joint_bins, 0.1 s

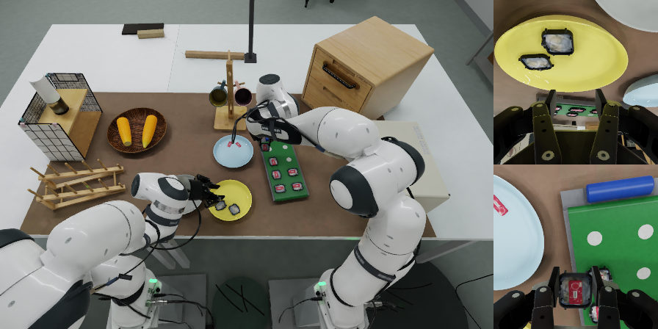R joints 27 15 -2 -107 -2 120 27, 546 -110 101, -2 -1 -100, 4 -100 1, 37. L joints -11 -26 -36 -164 -108 149 -65, 320 77 80, 28 -67 -69, 91 41 -2, 49. Camera -156 -12 1037, 53 -2 -85, -1 -100 2

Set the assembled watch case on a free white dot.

125 130 128 128 128 130 122 0 128 129 126 129 124 130 129 141
